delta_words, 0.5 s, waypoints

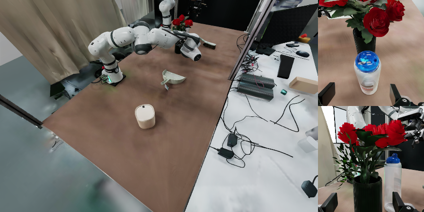R 243 610 1312, -19 -1 98, 98 0 19, 88. L 352 538 1664, -45 71 -55, -77 0 64, 88. Camera 830, -2 79 61, 100 3 0

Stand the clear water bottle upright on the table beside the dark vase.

done
